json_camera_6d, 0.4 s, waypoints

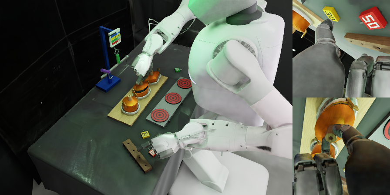R -30 -87 1220, -17 59 79, 73 -47 50, 17, tips -42 -83 196, -40 -108 195, -24 -79 95, -4 -82 90, 15 -87 80. L 19 210 988, -37 33 87, -74 47 -49, 88, tips -59 49 197, -59 154 196, -25 78 98, -4 80 93, 15 85 83. Camera 870, -2 -73 -68
{"right": {"position": [-0.030, -0.087, 1.220], "rotation": [-0.663, -0.663, 0.348, 0.729, -0.466, 0.502], "gripper": 0.017, "thumb": [-0.042, -0.083, 0.196], "index": [-0.040, -0.108, 0.195], "middle": [-0.024, -0.079, 0.095], "ring": [-0.004, -0.082, 0.090], "little": [0.015, -0.087, 0.080]}, "left": {"position": [0.019, 0.210, 0.988], "rotation": [0.570, 0.819, -0.069, -0.735, 0.470, -0.488], "gripper": 0.088, "thumb": [-0.059, 0.049, 0.197], "index": [-0.059, 0.154, 0.196], "middle": [-0.025, 0.078, 0.098], "ring": [-0.004, 0.080, 0.093], "little": [0.015, 0.085, 0.083]}}

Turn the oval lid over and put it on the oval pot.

{"right": {"position": [-0.031, -0.083, 1.222], "rotation": [-0.662, -0.664, 0.348, 0.729, -0.464, 0.503], "gripper": 0.000, "thumb": [-0.042, -0.083, 0.196], "index": [-0.040, -0.108, 0.195], "middle": [-0.024, -0.079, 0.095], "ring": [-0.004, -0.081, 0.090], "little": [0.015, -0.087, 0.080]}, "left": {"position": [0.019, 0.210, 0.988], "rotation": [0.570, 0.819, -0.070, -0.736, 0.471, -0.487], "gripper": 0.090, "thumb": [-0.059, 0.049, 0.197], "index": [-0.059, 0.153, 0.197], "middle": [-0.025, 0.078, 0.098], "ring": [-0.004, 0.080, 0.093], "little": [0.015, 0.085, 0.083]}}
